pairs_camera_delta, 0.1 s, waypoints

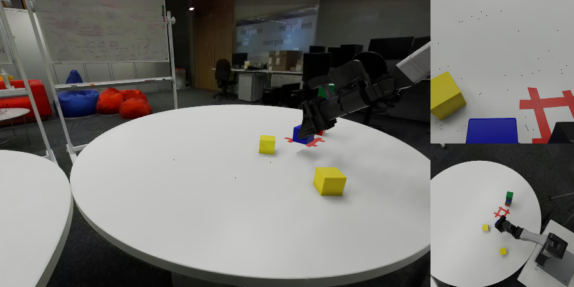R 294 -29 681, -52 27 81, 77 -26 58, 47. Camera 303, -1 -92 -39

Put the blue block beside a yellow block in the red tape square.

position x=+20 y=-20 z=+38 rotation rx=+1.7 ry=+10.8 rz=+6.3 grip=-12
